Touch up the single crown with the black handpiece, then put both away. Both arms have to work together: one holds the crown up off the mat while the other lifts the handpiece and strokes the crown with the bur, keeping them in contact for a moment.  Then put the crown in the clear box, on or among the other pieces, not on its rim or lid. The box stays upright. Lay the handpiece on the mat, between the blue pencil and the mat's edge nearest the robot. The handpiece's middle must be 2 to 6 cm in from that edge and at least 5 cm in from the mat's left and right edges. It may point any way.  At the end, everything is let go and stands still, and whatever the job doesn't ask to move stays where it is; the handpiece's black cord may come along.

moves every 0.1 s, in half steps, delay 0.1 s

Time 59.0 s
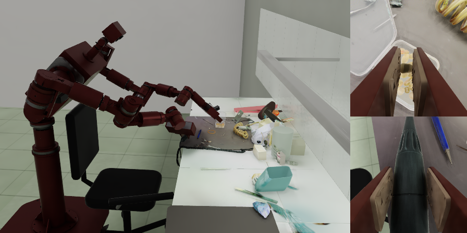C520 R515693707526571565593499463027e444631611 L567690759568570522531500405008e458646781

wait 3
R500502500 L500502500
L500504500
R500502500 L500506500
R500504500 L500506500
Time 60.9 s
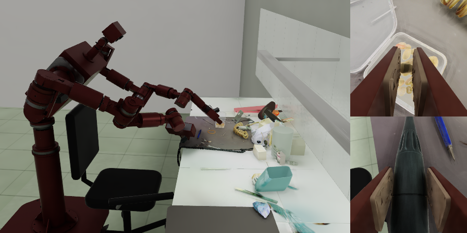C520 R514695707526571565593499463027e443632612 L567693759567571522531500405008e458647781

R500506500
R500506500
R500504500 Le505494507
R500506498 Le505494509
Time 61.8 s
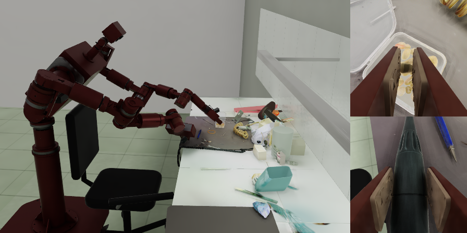C520 R515695708526571566593500463027e443633612 L567693759568570522531500405008e458646782

R500500500500500500517 L500500500500500500508
R500500500500500500510
hold
hold
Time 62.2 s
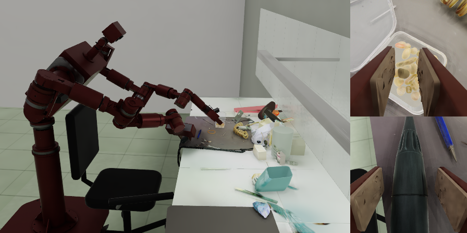C520 R515695708526571566593500463045e443632612 L567693759568570522531500405017e458646782

hold
hold
R500484498 L500484500
R500468498 L498468498
R496444486 L487444495
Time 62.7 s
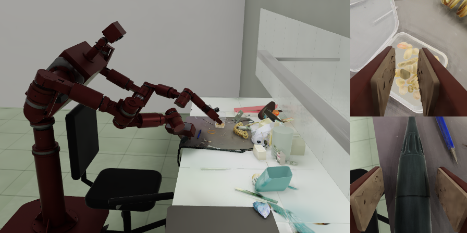C520 R514693708526570566593500463045e444632611 L567692759567570523531500405016e458646783

R491426475 L475426493
R489428461 L465426490
R487434455 L458432487
R493462471 L475462491
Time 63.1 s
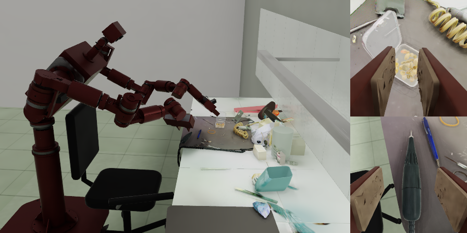C520 R511677702526570566593500463045e446626601 L560676756567571522531500405016e459645785

R499490490 L494490497
L500500502
hold
hold
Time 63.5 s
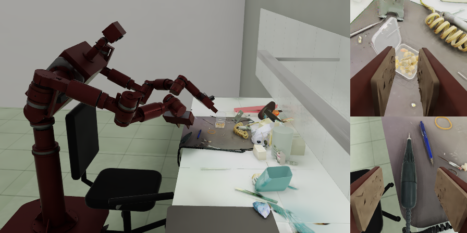C520 R512676700527570566593499463045e447624597 L559674756568570522531500405016e459645786

hold
hold
hold
hold
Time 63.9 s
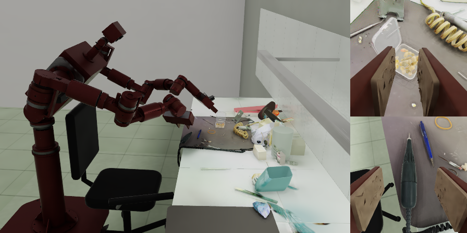C520 R512676700527570566593499463045e447624597 L559674756568570522531500405016e459645786

hold
hold
hold
hold
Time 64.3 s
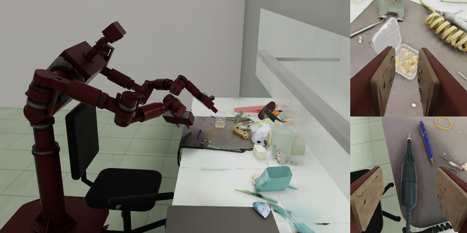C520 R512676700527570566593499463045e447624597 L559674756568570522531500405016e459645786

hold
hold
hold
hold
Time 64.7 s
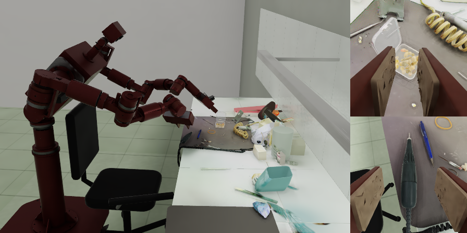C520 R512676700527570566593499463045e447624597 L559674756568570522531500405016e459645786

done
